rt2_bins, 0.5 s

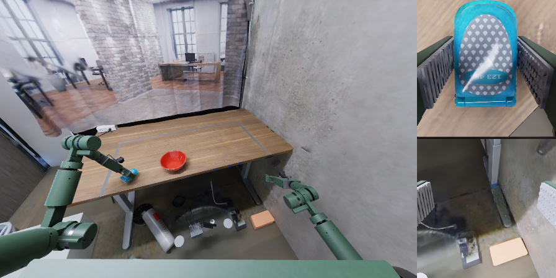R 673 -425 -69, 75 -1 -66, -2 -100 -1, 85. L 608 459 29, 30 -17 -94, -50 -87 0, 51. Base. Camera 110 1 676, 79 0 -61, 0 -100 0

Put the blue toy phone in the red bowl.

0 128 128 128 128 128 128 0 129 128 149 128 128 128 121 128 128 128
